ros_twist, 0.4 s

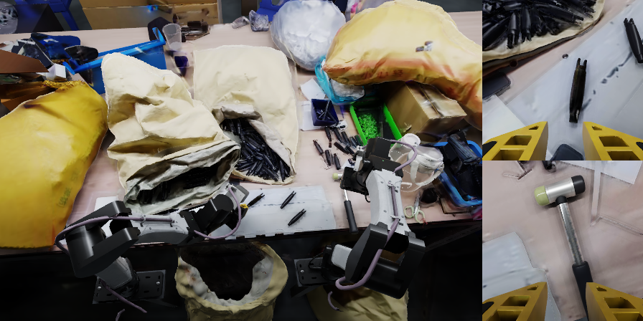R 237 -413 121, 30 -11 -95, -35 -94 0, 26. L 222 -45 64, 55 -59 -59, -71 -70 3, 23. Camera -130 -25 922, 52 -4 -85, -8 -100 0

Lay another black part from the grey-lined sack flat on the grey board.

right_twist: {linear: {x: 0.000, y: 0.000, z: 0.000}, angular: {x: 0.00, y: 0.00, z: 0.00}}
right_gripper: {position: 0.025}
left_twist: {linear: {x: -0.023, y: 0.287, z: 0.033}, angular: {x: -0.16, y: 0.12, z: 0.94}}
left_gripper: {position: 0.023}
